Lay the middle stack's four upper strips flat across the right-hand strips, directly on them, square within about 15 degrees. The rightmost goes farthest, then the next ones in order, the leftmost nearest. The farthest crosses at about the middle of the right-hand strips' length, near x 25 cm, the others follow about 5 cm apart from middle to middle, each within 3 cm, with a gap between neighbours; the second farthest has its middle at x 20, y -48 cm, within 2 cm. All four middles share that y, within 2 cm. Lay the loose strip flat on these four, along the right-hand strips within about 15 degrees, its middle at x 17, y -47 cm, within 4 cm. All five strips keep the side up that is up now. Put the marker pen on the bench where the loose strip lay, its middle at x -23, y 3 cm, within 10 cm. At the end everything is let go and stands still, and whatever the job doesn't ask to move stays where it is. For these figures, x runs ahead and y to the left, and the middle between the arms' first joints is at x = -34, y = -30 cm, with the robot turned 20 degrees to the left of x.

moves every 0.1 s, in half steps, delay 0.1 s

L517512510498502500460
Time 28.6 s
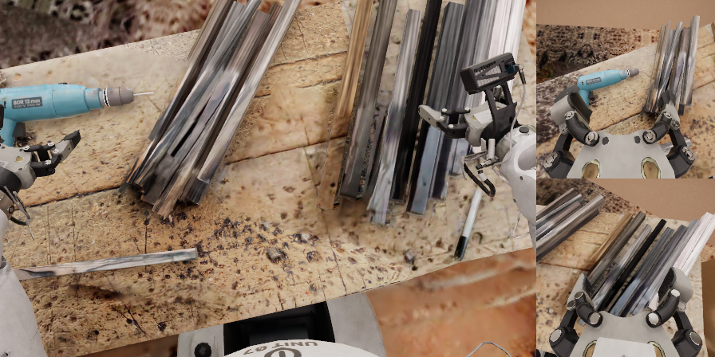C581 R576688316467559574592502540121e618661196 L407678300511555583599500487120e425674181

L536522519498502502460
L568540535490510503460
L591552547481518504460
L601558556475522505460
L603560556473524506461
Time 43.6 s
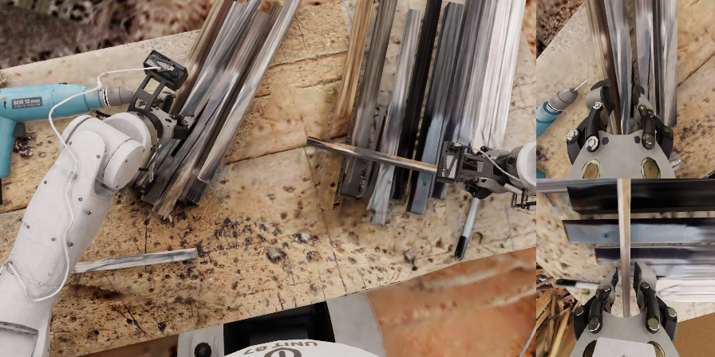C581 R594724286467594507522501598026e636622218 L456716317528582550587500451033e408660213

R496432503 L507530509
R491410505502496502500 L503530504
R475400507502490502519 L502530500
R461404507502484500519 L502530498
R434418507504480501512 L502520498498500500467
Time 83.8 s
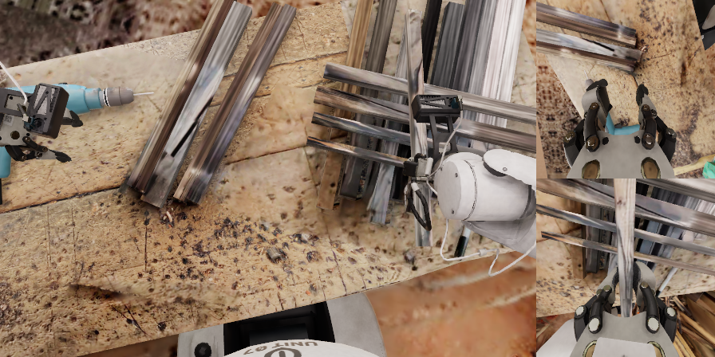C581 R568706289500594534600503494024e630613234 L413682294557581491483501401045e393594232

R532556514501528496490 L397504514e531538540
R517558506501508496490e475498537 L420508507497498506500
R501546494e478498531 L459508503
R503528496 L484510498
R500510502500500498521 L498504498
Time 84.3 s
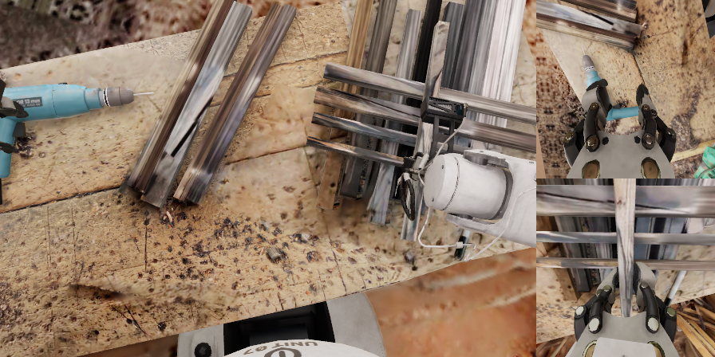C581 R572717291506594534598501482024e625610243 L397682296557582491484500401045e397601238

R500504498498500500521 L498504498
R498500498498500500518 L498502498
L498502498
hold
hold
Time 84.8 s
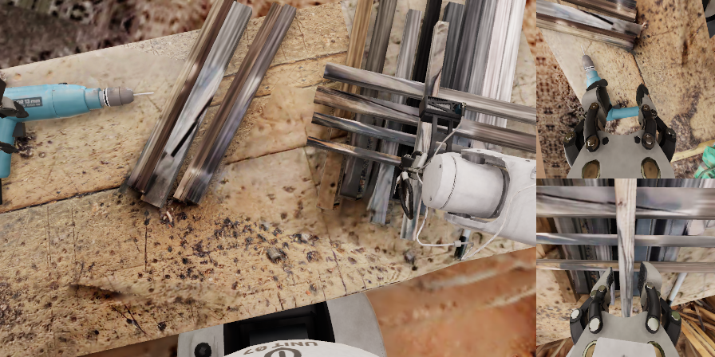C581 R572718291506594534598500482044e625609243 L397682296557582491484500401045e397601238

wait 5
R500486500
R500470500
R506448497
R516434488
R542452455500506502494e545478423
R568474428497512504494e553486392
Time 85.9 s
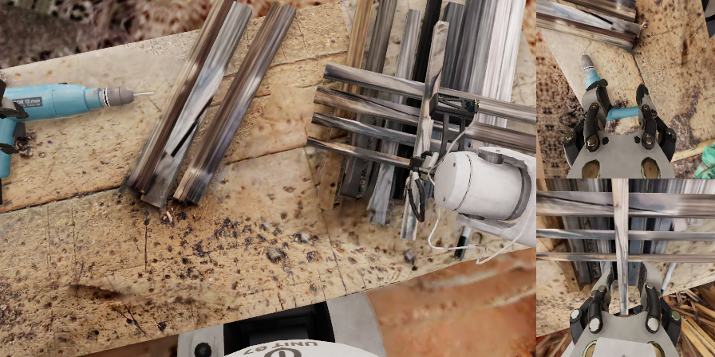C581 R576707287507594533598500481043e629605235 L397682296557582491484500401045e397601238

R581494406492514503500
R577498411493514505500
R577502409495516505500e492386453
R595508396494518503500e473354472
R593516412494518499500e476392481
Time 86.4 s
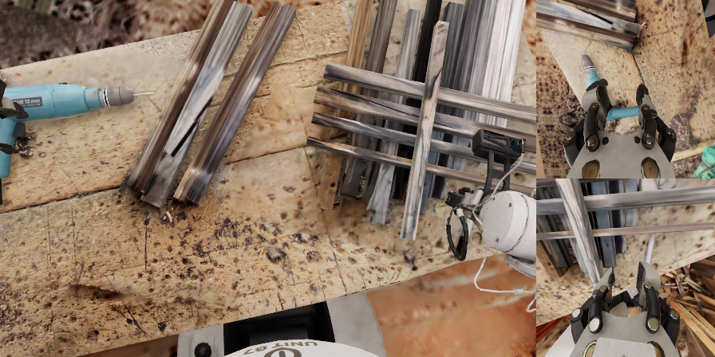C581 R591708267505596527596503473039e635596219 L397682296557582491484500401045e397601238

R573524441497512496500e487450490
R526516475
R505506493
hold
hold
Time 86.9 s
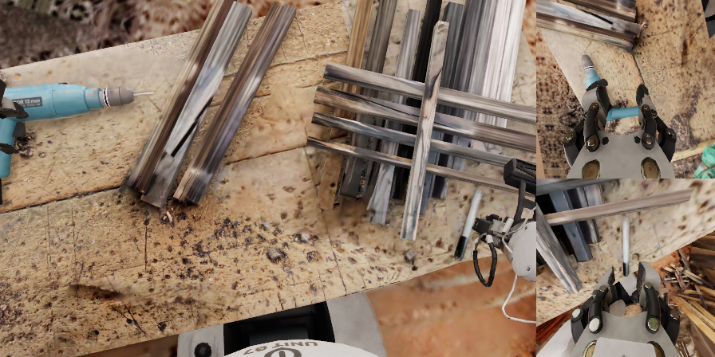C581 R600711260508596525595500468039e633589218 L397682296557582491484500401045e397601238

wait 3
R495522493500506502500
R489546488500512502500
R492570487498510502500
R493578495
R498568498e511580493
R498554498e508566489
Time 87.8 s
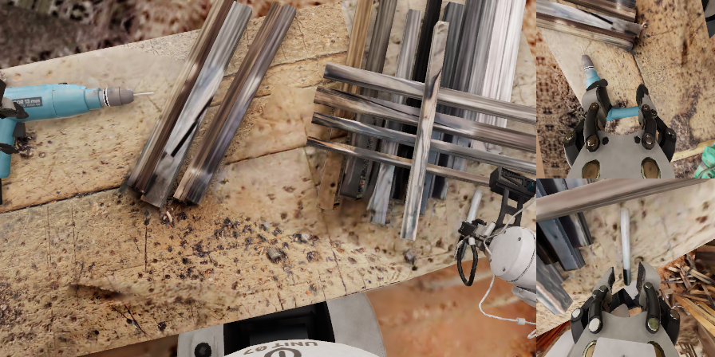C581 R598725258509597525593501463039e637604216 L397682296557582491484500401045e397601238

R500538498
R498530498
R500516502500502500461
R502506502500502500461
R502500502500502500475
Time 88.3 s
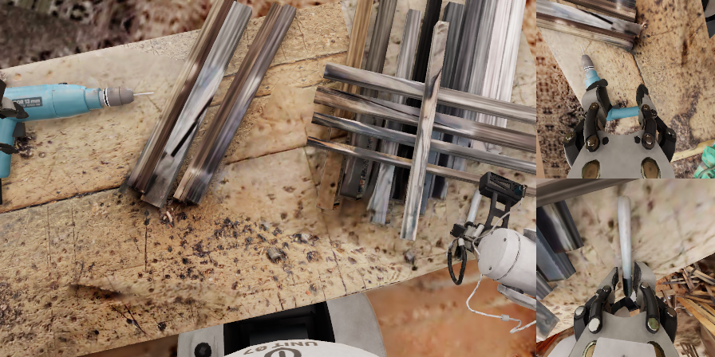C581 R598732258509597524593501463017e638614213 L397682296557582491484500401045e397601238

R500500502500500500484
R500500502500500500484
R502500502500500500484
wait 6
R496492487
R494484473
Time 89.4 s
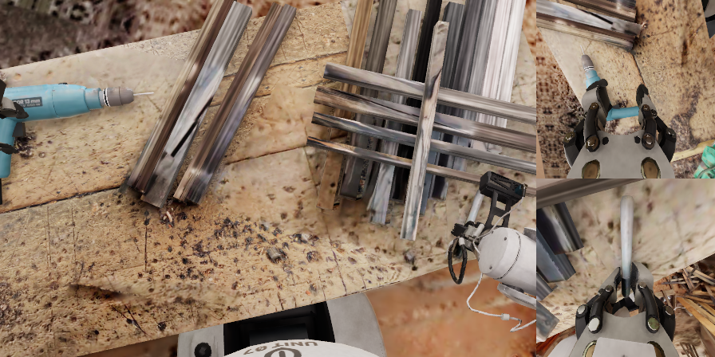C581 R598731258509596525593501462017e637609215 L397682296557582491484500401045e397601238

R493444475
R499408490
R483386518
R462386525503494496490e454382528
R414428537502480500490e472462541
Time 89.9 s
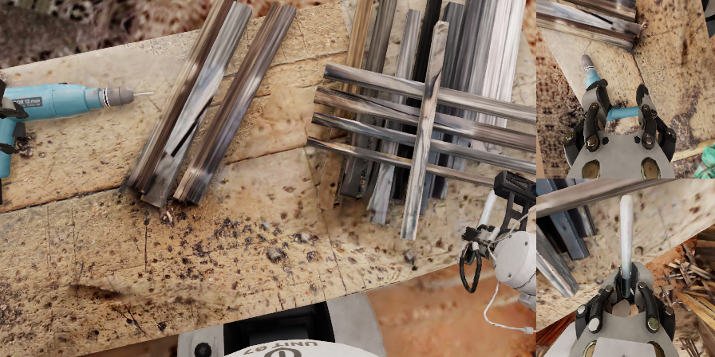C581 R594710257509597523592501462017e632592224 L397682296557582491484500401045e397601238

R383472545502468498490
R362496538499460504490
R358498537499452506490e438512619
R364502534498446502490e394470641
R367502530498440498490
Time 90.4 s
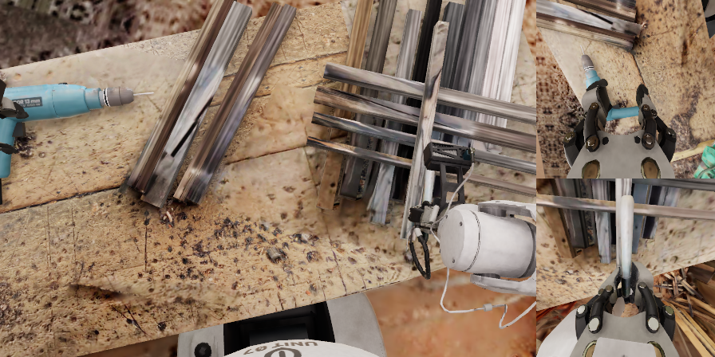C581 R563706268499596526600501499017e620591242 L397682296557582491484500401045e397601238

R366504520500442498490
R365502516502444500490
R363504502500444500490
R363504496500444500490e370488553
R363506484500442500490
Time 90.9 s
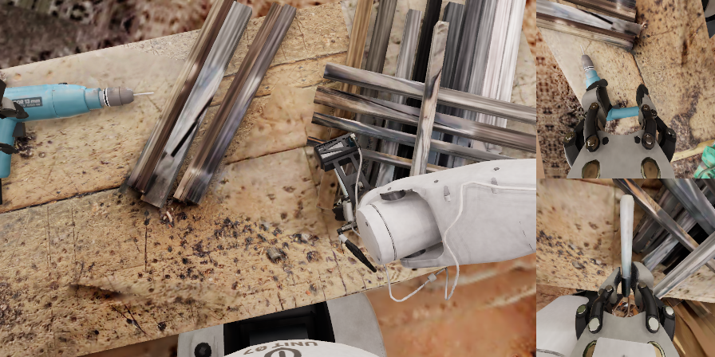C581 R529706271487597522588501548017e590587263 L397682296557582491484500401045e397601238

R368506478502444498490
R369508468500444500490
R368510462500444500490
R372510459502446500490e397522502
R371510452502446500490e404528497
